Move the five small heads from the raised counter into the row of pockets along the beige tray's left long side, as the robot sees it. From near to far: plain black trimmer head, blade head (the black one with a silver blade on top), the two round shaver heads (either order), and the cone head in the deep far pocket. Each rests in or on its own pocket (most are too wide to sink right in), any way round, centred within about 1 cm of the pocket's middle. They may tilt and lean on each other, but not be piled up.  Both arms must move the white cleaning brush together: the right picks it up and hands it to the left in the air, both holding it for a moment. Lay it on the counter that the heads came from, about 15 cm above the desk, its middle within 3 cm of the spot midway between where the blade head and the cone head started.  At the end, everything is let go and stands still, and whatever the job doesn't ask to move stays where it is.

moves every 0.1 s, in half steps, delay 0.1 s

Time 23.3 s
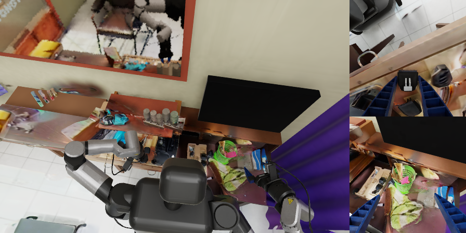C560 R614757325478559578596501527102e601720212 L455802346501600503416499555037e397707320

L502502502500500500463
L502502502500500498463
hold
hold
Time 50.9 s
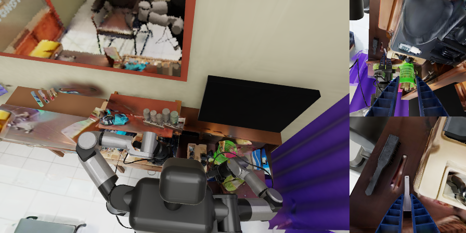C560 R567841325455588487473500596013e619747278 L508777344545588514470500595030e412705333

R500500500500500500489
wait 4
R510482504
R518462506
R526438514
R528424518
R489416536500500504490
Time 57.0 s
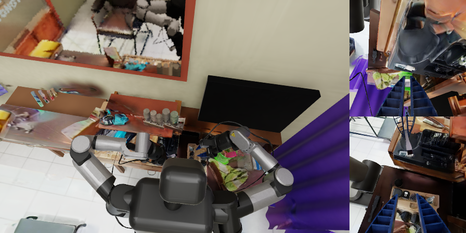C560 R544777349434575496492499600034e622718296 L495783345540591512471500596009e403705326

R568510489498524502500 L372496522494494516492e443490427
R550510493498518500500 L372496522492494516492
R522506498498508502500 L372498522494492516492
R510504498 L372498522494494516492
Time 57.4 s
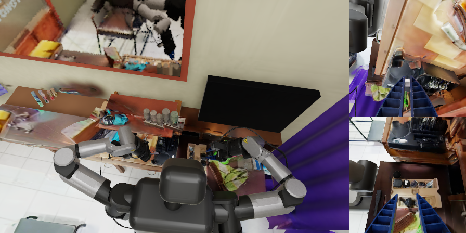C560 R557779347433574505508500600034e627711284 L466782349528596509469500595009e391701310

L382510512496496510492
L390520506
L410538491500500494492
L426548485502502486492
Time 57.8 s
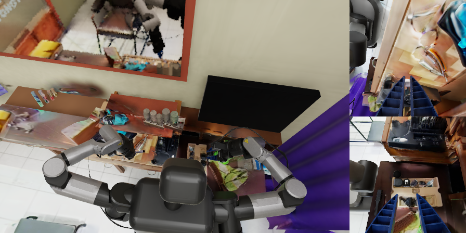C560 R557779347433574505508500600034e627711284 L446785351525597509470499595009e387698299

L450554481502500488492
L468552487502498492492
L488542490
L492532496
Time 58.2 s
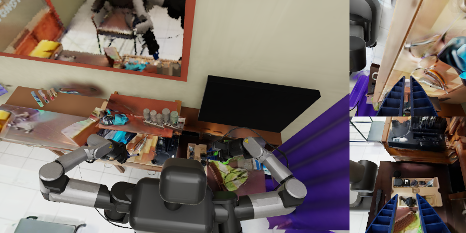C560 R557779347433574505508500600034e627711283 L438794348532594510471499596009e385696292

L500526498
L500526498
L500516500498498498514
L498506500498498498512
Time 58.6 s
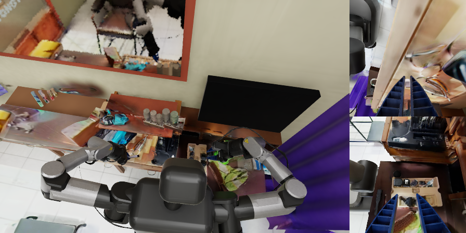C560 R557779347433574505508500600034e627711283 L437800348533594510471500596011e385698294

L500502498498500500508
hold
hold
hold
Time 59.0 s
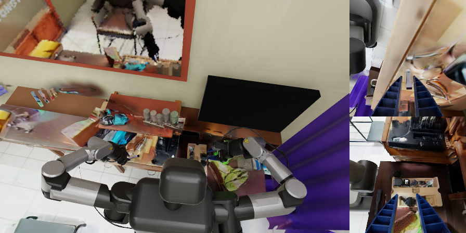C560 R557779347433574505508500600034e627711283 L437800348533594509471501596019e385698293

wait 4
L494478502
L490456502
L484432506
L482422504
L486436506
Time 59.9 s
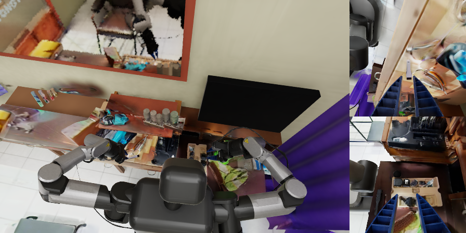C560 R557779347433574505508500600034e627711283 L434788348533594508471501596019e386695289

L490456504
L496478502
L498492502
hold
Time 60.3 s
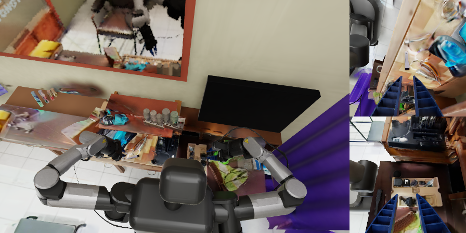C560 R557779347433574505508500600034e627711283 L433783348533594509471501596019e386693286

hold
hold
hold
hold
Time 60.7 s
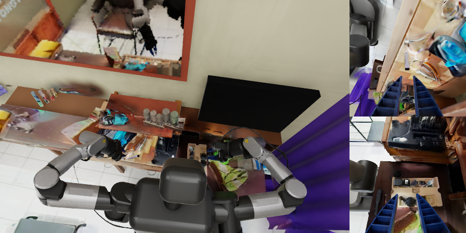C560 R557779347433574505508500600034e627711283 L433783348533594509471501596019e386693286

hold
hold
hold
hold
